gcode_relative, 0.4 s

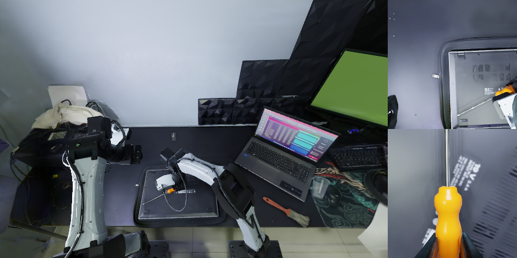R 249 103 59, -10 20 -98, 90 44 0, 19. L 278 270 299, 46 -3 -89, -1 -100 2, 98. Camera -72 -9 852, 66 3 -75, 1 -100 -3

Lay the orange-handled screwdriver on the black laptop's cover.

T1 G91 G1 X-2.6 Y4.0 Z-9.4 A0.1 B-0.2 C4.5 S0.0
